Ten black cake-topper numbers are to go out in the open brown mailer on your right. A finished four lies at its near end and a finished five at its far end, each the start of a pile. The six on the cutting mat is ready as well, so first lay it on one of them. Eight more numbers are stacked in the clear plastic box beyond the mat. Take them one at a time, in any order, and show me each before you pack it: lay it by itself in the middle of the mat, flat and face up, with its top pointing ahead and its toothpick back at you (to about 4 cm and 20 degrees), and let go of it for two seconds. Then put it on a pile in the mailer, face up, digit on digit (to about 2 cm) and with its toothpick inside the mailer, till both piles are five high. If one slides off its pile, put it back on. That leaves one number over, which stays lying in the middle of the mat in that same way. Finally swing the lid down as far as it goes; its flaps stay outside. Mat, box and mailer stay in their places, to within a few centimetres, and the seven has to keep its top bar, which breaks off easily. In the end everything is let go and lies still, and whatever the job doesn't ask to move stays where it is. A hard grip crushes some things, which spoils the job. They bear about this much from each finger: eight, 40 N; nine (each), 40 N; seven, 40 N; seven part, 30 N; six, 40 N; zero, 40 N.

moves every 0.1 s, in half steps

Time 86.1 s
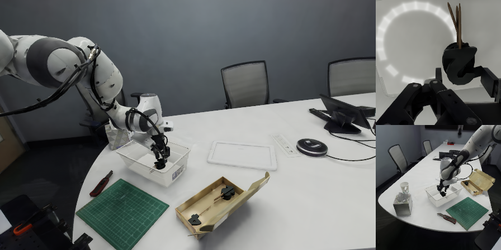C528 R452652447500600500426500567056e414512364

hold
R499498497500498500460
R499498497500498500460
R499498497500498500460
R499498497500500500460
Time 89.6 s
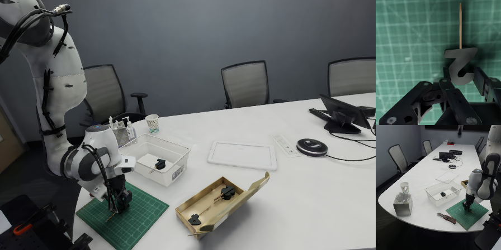C528 R421657384500600498420501559037e408489357

R504512527
R502508526
R501506523
R499506523
R498508518
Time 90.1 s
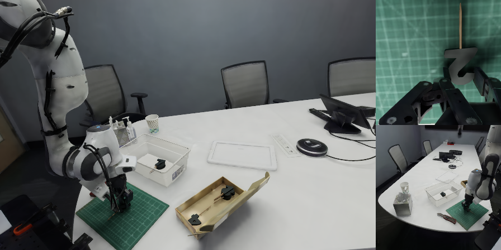C528 R422657386500600499420501560037e408490358

R498506512
R500504506
hold
hold
hold
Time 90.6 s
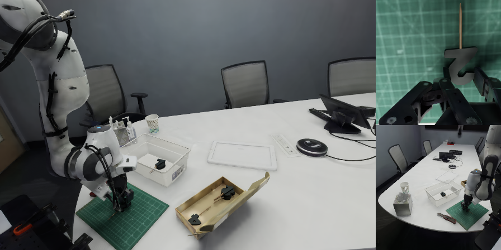C528 R422658387500600500420500560037e408491359

hold
hold
R501498498500500500540
R501498498500500500540
R501498498500500500540
R499498497500500500537
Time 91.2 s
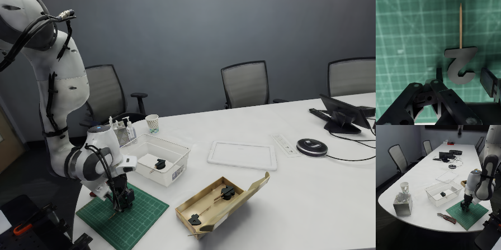C528 R422658387500600500420501560059e408491359

R499498497500500500528
R499498497500500500519
R499498497500500500510
hold
hold
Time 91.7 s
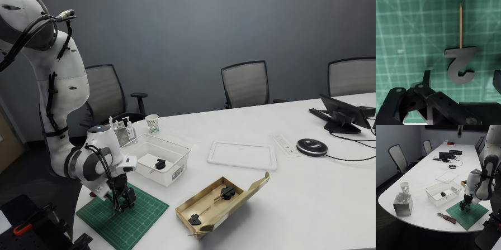C528 R422658387500600500420500560083e408491359

hold
hold
hold
hold
hold
hold
R500500500
R500504500
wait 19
R501500503500500500460
R501500503500500500460
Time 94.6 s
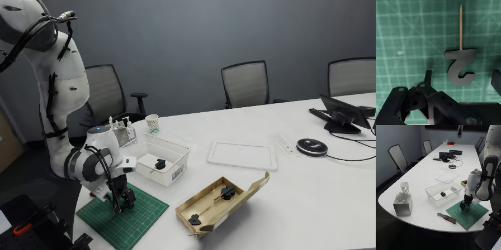C528 R421658387500600500420500560074e408491359

R500500500499500502460
R500502500499500502460
R500502500499500502460
R498502499499500502460
R499500497499500502460
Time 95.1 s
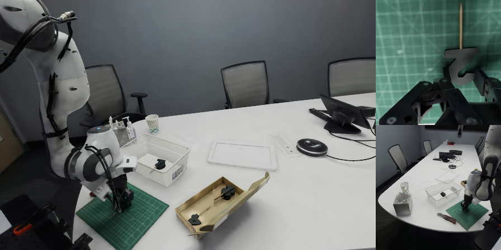C528 R422659387501600500420500560037e408491359

R499500497499500502463
R499500497499500502463
R499500497499500502463
hold
hold
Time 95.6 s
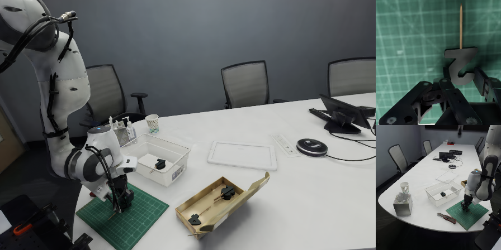C528 R422659387500600500420500560037e408491358

hold
hold
R499468497498490499490
R499438497498482499490
R503382499500466500490
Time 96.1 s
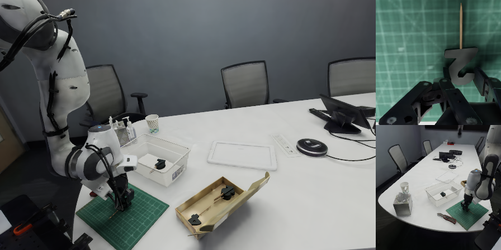C528 R422657388500600500417500556037e409488356

R508330496500452500490
R542314480500420500490
R576318465501392498490
R606362450501378496490
R587412452501406496490
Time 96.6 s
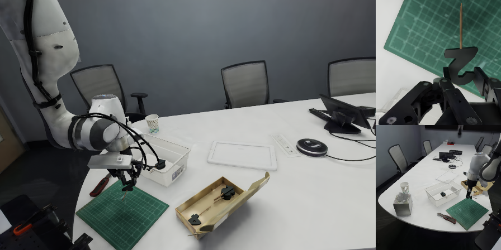C528 R434631387500600500400500503037e413470335

R585448458501404498490
R547474477500426500490
R566482485500412500490
R557486493503430499490
R582488493503414499490
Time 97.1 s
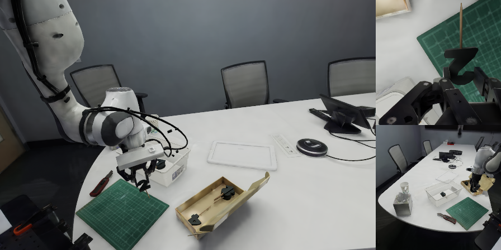C528 R448626380500600499412499453037e419468322

R564494497503432499490
R588504494502414501490
R567508500502432501490
R589514497502414501490
R568514503504432501490
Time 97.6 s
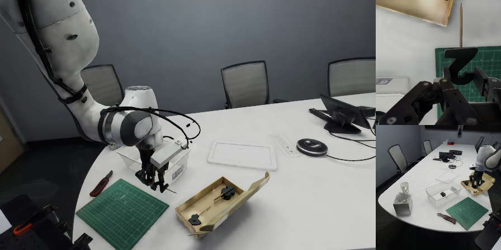C528 R463626376500600498445499417037e426471315

R592524500504414501490
R570522504504434501490
R594532501504416501490
R572528506504434499490
R596542501504414499490
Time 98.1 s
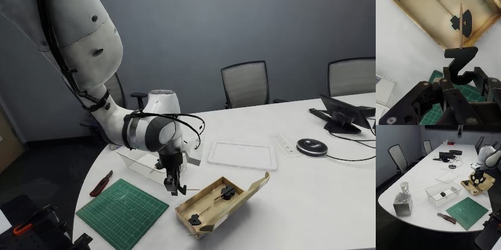C528 R480629372500600499490499401037e435479309

R615558495504394501490
R597584491504404501490
R572610491504426501490
R528624496504456501490
R498626499504476501490
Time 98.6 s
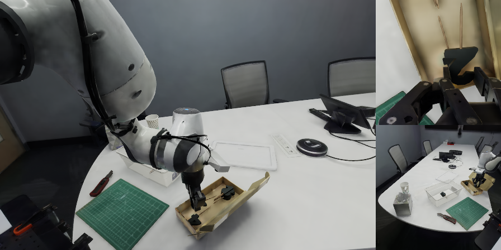C528 R493643365499600498536498407037e445493304

R486600506504488499490
R485574508505492497490
R490546512506494495490
R495528515504496495490
R499516516504498495490
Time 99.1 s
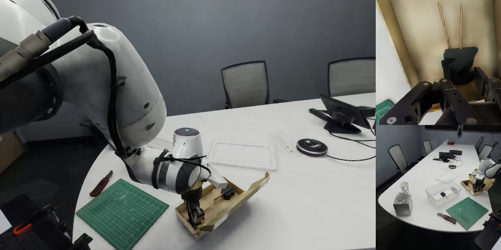C528 R491655363497600498540500408037e448502304

R500510519504498495490
R500508519504498495490
R498508518504498495490
R498508518504498495490
R498508518504498495490
R495506515
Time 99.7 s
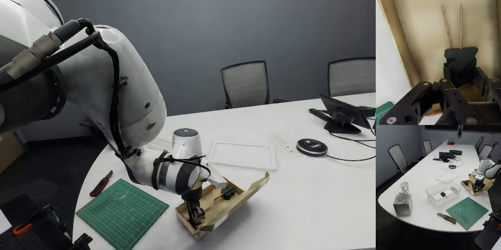C528 R491656364499600499541500409037e448502305

R496504511
R498502506
hold
hold
hold
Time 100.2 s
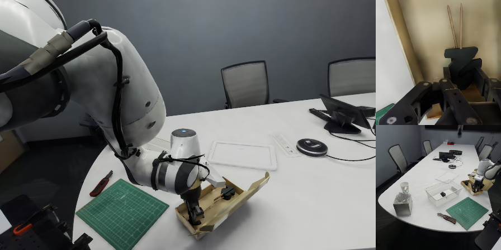C528 R490656365500600500541500409037e448502307

hold
hold
hold
R500498500500500500516
R500498500500500500516
R500498500500500500516
